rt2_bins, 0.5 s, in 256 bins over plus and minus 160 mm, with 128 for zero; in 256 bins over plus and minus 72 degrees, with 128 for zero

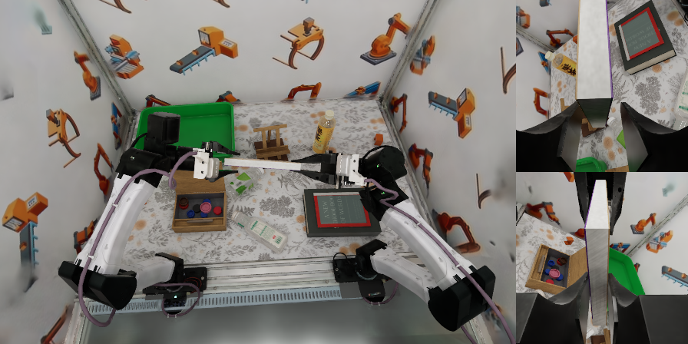R 181 -73 363, 5 99 15, 81 -12 58, 17. L 213 80 345, 0 -96 -27, -81 15 -56, 41. Camera -193 27 950, 52 -1 -85, -5 -100 -2

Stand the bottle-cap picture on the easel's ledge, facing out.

0 128 128 128 128 128 128 255 128 128 128 128 128 128 144
